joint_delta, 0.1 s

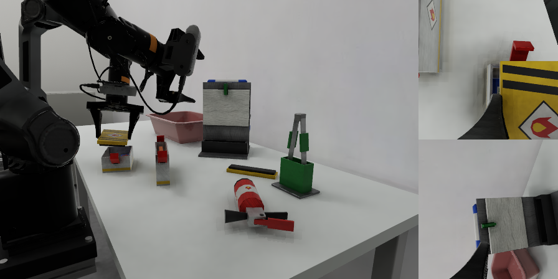R joints 26 61 -25 42 -15 50, 307 -179 240, 89 29 -34, -32 -11 -94, 94. L joints -43 99 -62 -28 55 82, 178 17 94, -22 -32 -92, -93 35 10, 72. Camera -6 -723 243, 53 82 -22, 84 -55 0

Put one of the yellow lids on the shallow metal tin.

R500500500500500500501 L495509514510470512459
